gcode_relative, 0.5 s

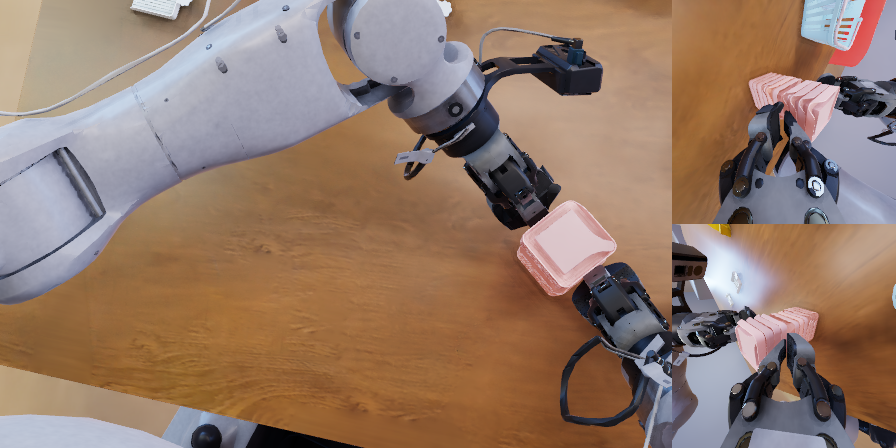R 332 -172 95, 47 53 -71, -30 -66 -69, 0. L 365 -103 93, -30 -68 -67, -37 -57 74, 0. Camera 248 -104 867, 5 22 -97, 39 -90 -18

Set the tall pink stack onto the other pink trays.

T1 G91 G1 X-1.8 Y-0.5 Z-6.2 A0.0 B0.0 C0.1 S0.0
T2 G91 G1 X-2.7 Y-0.5 Z-6.7 A0.0 B-0.1 C0.0 S0.0
